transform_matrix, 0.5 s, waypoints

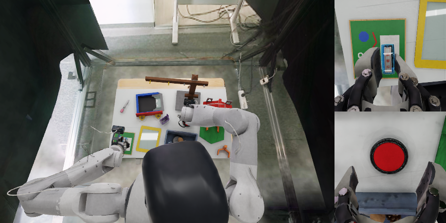R 469 -109 52, 25 -5 -97, -18 -98 0, 92. L 322 287 89, 57 -6 -82, -11 -99 0, 19. Camera 29 17 1239, 39 1 -92, 0 -100 -1
right matrix: 0.950 -0.178 0.255 0.469 -0.172 -0.984 -0.047 -0.109 0.259 0.001 -0.966 0.052; gripper: 0.092
left matrix: 0.814 -0.108 0.570 0.322 -0.090 -0.994 -0.059 0.287 0.573 -0.003 -0.819 0.089; gripper: 0.019

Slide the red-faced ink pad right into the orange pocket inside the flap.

right matrix: 0.951 -0.178 0.252 0.468 -0.171 -0.984 -0.048 -0.108 0.256 0.002 -0.967 0.050
left matrix: 0.816 -0.102 0.569 0.321 -0.086 -0.995 -0.056 0.288 0.572 -0.003 -0.820 0.088; gripper: 0.001
